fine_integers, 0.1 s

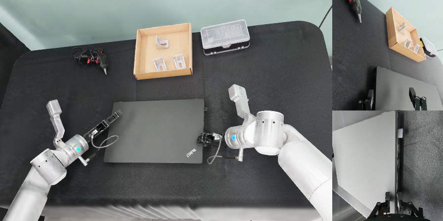R 435 -138 36, 20 66 -73, -4 -74 -68, 14. L 527 150 50, 77 -45 -45, -1 -72 69, 70. Camera 136 -222 873, 43 21 -88, 4 -98 -21
43539,-13764,3591,-23918,1421,-2293,1407,52707,15021,4990,21812,4056,10330,6980

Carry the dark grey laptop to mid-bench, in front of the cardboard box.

43449,-13085,3058,-23696,1398,-2265,880,52610,14267,4551,21632,3951,10275,6980
